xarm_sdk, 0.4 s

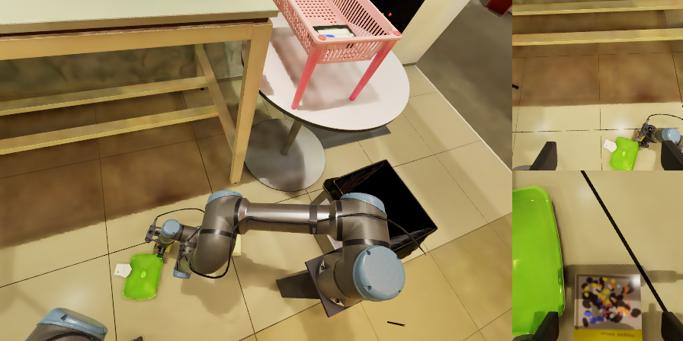R 416 177 40, 5 29 -96, 87 -48 -10, 87. L 371 439 1053, 48 0 -88, -2 -100 -1, 88. Camera 86 -14 1394, 40 -29 -87, -34 -93 15
right.set_servo_cartesian([415.7, 177.2, 40.0, -174.2, -16.0, 59.8])
right.set_gripper_position(846)
left.set_servo_cartesian([370.5, 438.9, 1053.4, -179.4, -28.7, -1.2])
left.set_gripper_position(849)

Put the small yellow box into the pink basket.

right.set_servo_cartesian([415.2, 179.1, 33.4, -174.1, -16.0, 59.9])
right.set_gripper_position(850)
left.set_gripper_position(850)
